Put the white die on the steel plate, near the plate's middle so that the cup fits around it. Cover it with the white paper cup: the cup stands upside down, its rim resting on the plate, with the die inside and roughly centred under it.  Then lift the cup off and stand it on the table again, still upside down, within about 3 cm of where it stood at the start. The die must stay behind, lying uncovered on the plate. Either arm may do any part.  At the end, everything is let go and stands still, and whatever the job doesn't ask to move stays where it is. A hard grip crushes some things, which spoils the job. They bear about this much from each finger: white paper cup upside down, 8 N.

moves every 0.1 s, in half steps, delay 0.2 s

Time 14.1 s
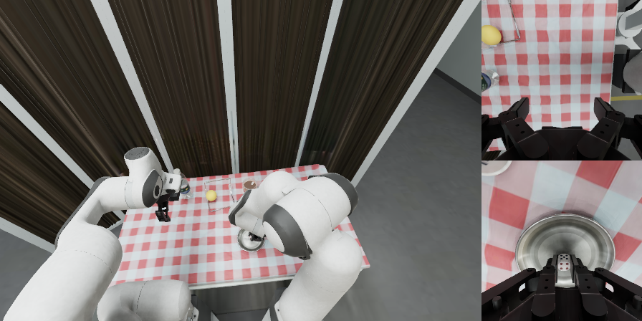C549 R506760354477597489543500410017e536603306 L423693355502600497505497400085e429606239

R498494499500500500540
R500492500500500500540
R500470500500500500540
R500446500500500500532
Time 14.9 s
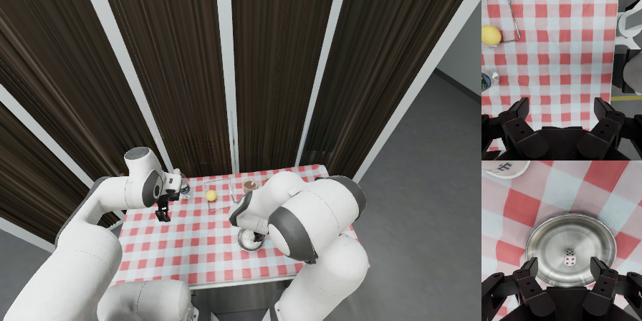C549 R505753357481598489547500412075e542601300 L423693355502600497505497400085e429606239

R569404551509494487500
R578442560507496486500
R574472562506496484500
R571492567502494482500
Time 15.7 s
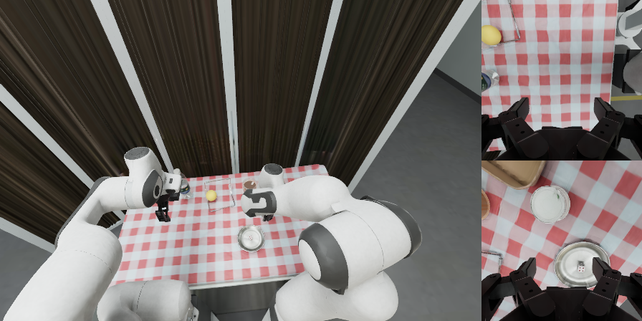C549 R519734375490599499553504415075e552598290 L423693355502600497505497400085e429606239

R544506539499494487500
R543504536499494487500
R541504532499494490500
R540504527499494490500
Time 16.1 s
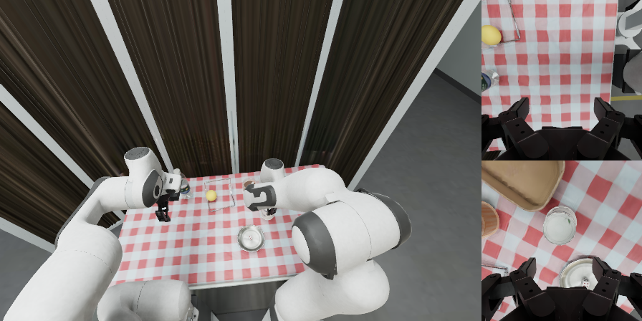C549 R523735382494600500555503416075e550598295 L423693355502600497505497400085e429606239

R536504522499494490500
R533502520498496492500
R531502518498496492500
R531502518498496492500
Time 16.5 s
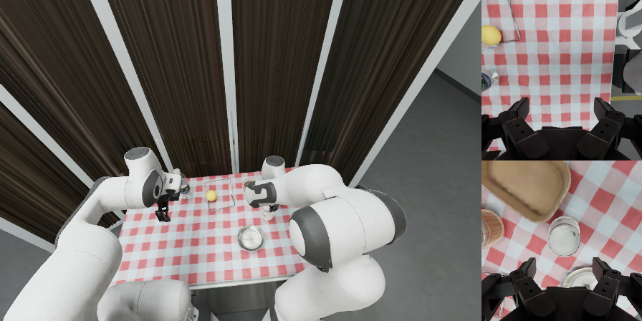C549 R525735385496600501556503417075e550599297 L423693355502600497505497400085e429606239

R532502517498496492500
R529502510498498492500
R526502505498498492500
R522502503497498493500
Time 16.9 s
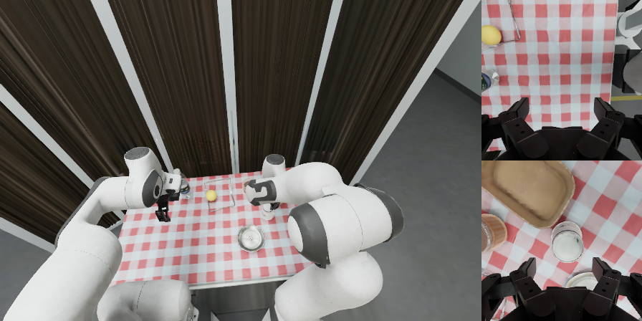C549 R527735388497600501557503418075e549599298 L423693355502600497505497400085e429606239

R522502500497498493500
R522502500497498493500
R522502500497498493500
R517502499497500493500
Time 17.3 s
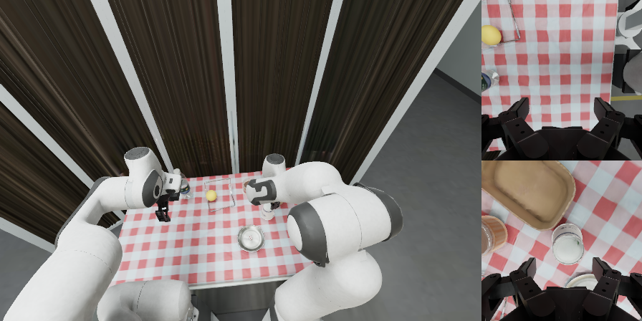C549 R527735388497600501558503418075e549599299 L423693355502600497505497400085e429606239

R510500499
hold
hold
R494500498
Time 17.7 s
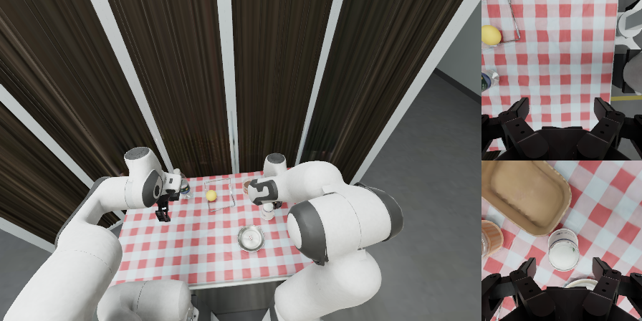C549 R530735388500600500559500419075e549599299 L423693355502600497505497400085e429606239

R496500499
hold
hold
hold
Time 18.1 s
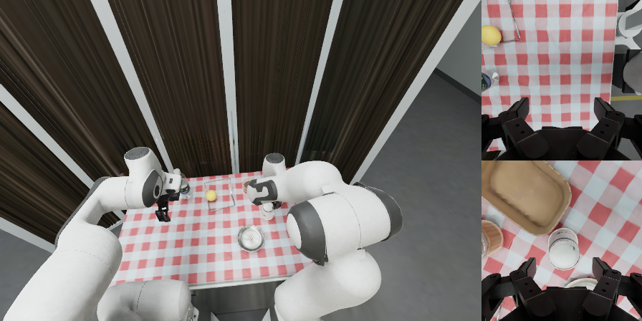C549 R529735388500600500558500418075e549599299 L423693355502600497505497400085e429606239

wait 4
R500520500
R501536498
R500548500
R499542502
R498538503
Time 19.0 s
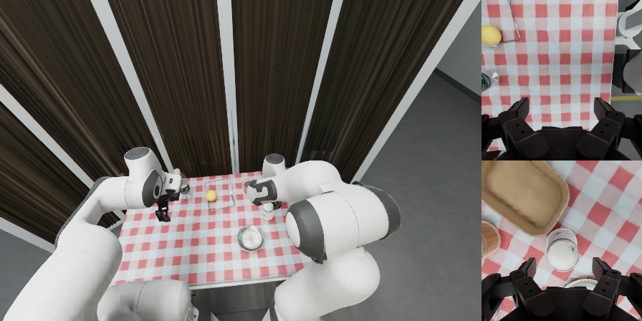C549 R530738388501600499558498418075e548600301 L423693355502600497505497400085e429606239

R498532503
R497528505
R495526504504500505500
R495524504504500505500
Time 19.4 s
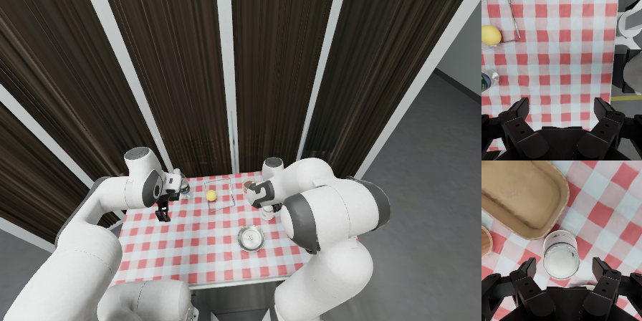C549 R530743388502600498558497418075e547601306 L423693355502600497505497400085e429606239

R495524504504500505500
R495524504504500505500
R495520504504500505500
R495514504504500505500
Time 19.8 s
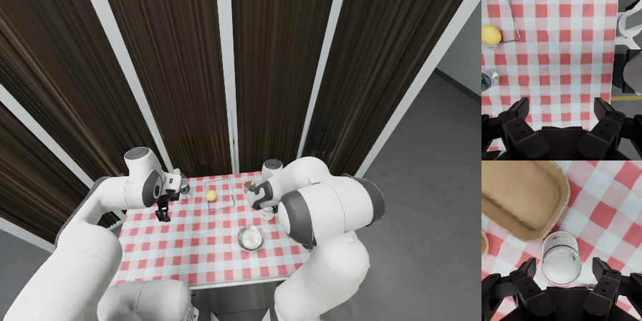C549 R530746387503600498558497419075e546602308 L423693355502600497505497400085e429606239

R495508504506500506500
R495504504506500506500
R495502504506500506500
R495502504503500507500
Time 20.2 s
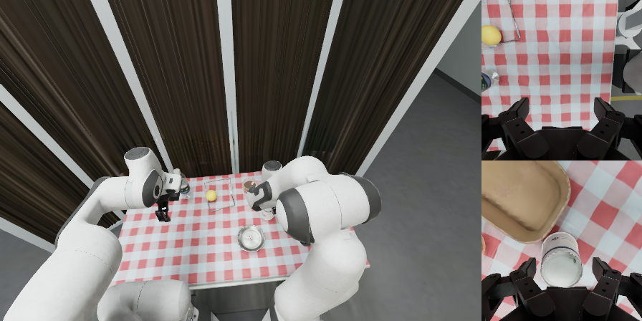C549 R530748388503600498558497419075e545602309 L423693355502600497505497400085e429606239

R497502501
hold
hold
R501502496
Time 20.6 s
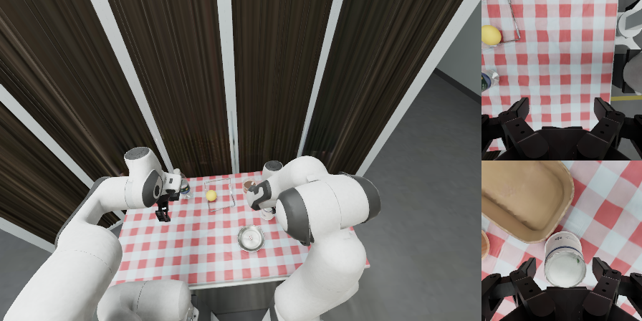C549 R530748388500600499558499418075e545602310 L423693355502600497505497400085e429606239

hold
hold
hold
hold
